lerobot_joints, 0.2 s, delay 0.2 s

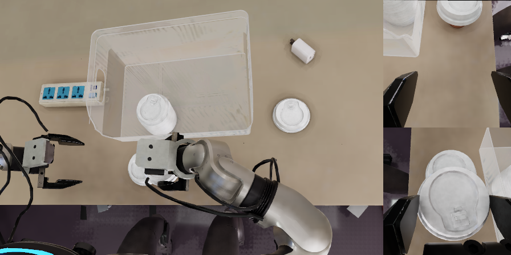R joints -55 -50 42 -25 39 52 49, 230 12 99, -5 70 -71, 100 6 -1, 71. L joints -14 80 -8 -2 -36 8 -78, 220 207 96, 11 -70 -71, -99 -16 1, 81. Camera 155 -194 705, 24 24 -94, 11 -97 -22
{"right_j1.pos": -55.2, "right_j2.pos": -49.6, "right_j3.pos": 42.1, "right_j4.pos": -25.3, "right_j5.pos": 38.8, "right_j6.pos": 51.8, "right_j7.pos": 48.7, "right_grip.pos": 87, "left_j1.pos": -14.5, "left_j2.pos": 79.7, "left_j3.pos": -8.4, "left_j4.pos": -1.9, "left_j5.pos": -36.2, "left_j6.pos": 7.5, "left_j7.pos": -77.6, "left_grip.pos": 98}

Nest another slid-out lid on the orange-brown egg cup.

{"right_j1.pos": -60.6, "right_j2.pos": -34.9, "right_j3.pos": 46.3, "right_j4.pos": -21.1, "right_j5.pos": 38.3, "right_j6.pos": 60.5, "right_j7.pos": 40.3, "right_grip.pos": 80, "left_j1.pos": -14.5, "left_j2.pos": 79.7, "left_j3.pos": -8.4, "left_j4.pos": -1.9, "left_j5.pos": -36.2, "left_j6.pos": 7.5, "left_j7.pos": -77.6, "left_grip.pos": 100}
